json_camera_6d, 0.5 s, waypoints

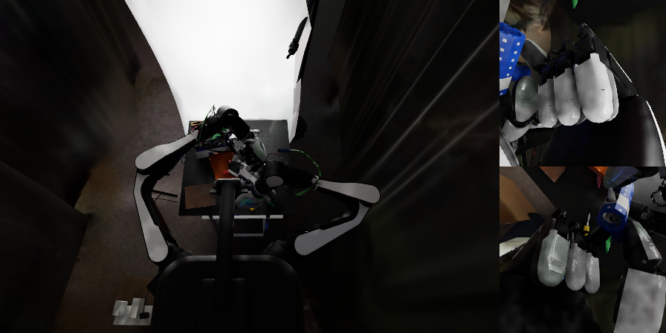R -2 50 1035, 19 -28 94, 47 -81 -33, 14, tips 37 91 68, 37 51 73, 23 74 6, 39 72 -7, 54 70 -19. L -30 26 1055, -23 97 -1, 84 20 51, 26, tips 34 -100 75, 36 -47 76, 19 -74 13, 34 -73 -1, 48 -73 -14. Camera 1163, -1 -46 -89
{"right": {"position": [-0.002, 0.050, 1.035], "rotation": [-0.859, -0.512, 0.027, 0.475, -0.814, -0.335], "gripper": 0.014, "thumb": [0.037, 0.091, 0.068], "index": [0.037, 0.051, 0.073], "middle": [0.023, 0.074, 0.006], "ring": [0.039, 0.072, -0.007], "little": [0.054, 0.070, -0.019]}, "left": {"position": [-0.030, 0.026, 1.055], "rotation": [-0.501, -0.110, 0.858, 0.836, 0.197, 0.513], "gripper": 0.026, "thumb": [0.034, -0.100, 0.075], "index": [0.036, -0.047, 0.076], "middle": [0.019, -0.074, 0.013], "ring": [0.034, -0.073, -0.001], "little": [0.048, -0.073, -0.014]}}

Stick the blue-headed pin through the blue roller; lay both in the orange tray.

{"right": {"position": [-0.001, 0.049, 1.035], "rotation": [-0.852, -0.523, -0.018, 0.499, -0.801, -0.329], "gripper": 0.000, "thumb": [0.037, 0.091, 0.068], "index": [0.037, 0.051, 0.073], "middle": [0.023, 0.074, 0.006], "ring": [0.039, 0.072, -0.007], "little": [0.054, 0.070, -0.019]}, "left": {"position": [-0.027, 0.026, 1.055], "rotation": [-0.490, -0.111, 0.865, 0.843, 0.191, 0.502], "gripper": 0.000, "thumb": [0.034, -0.101, 0.075], "index": [0.036, -0.046, 0.077], "middle": [0.019, -0.074, 0.013], "ring": [0.034, -0.073, -0.001], "little": [0.048, -0.073, -0.014]}}
